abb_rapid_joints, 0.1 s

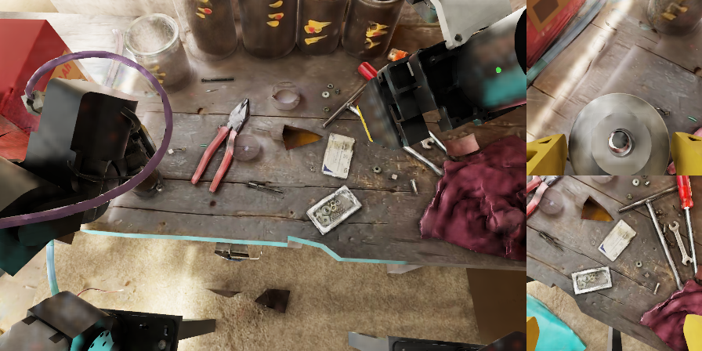R joints 28 79 91 -77 0 0, 259 -119 281, 37 20 -91, 48 -88 0, 84. L joints -21 56 37 -38 -32 -42, 254 256 144, 62 33 -71, 50 -87 4, 57. Camera 54 3 547, 39 8 -92, 9 -100 -5
T_ROB_R: MoveAbsJ [28.4,78.5,90.9,-77.3,-0.1,0.0], vmax, fine, tool0;
T_ROB_R: g_MoveTo 84.3;
T_ROB_L: MoveAbsJ [-21.2,55.8,36.9,-38.1,-32.1,-42.1], vmax, fine, tool0;
T_ROB_L: g_MoveTo 57.1;

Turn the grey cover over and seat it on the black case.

T_ROB_R: g_MoveTo 84.6;
T_ROB_L: MoveAbsJ [-21.2,56.0,37.2,-38.6,-32.3,-42.0], vmax, fine, tool0;
T_ROB_L: g_MoveTo 47.1;
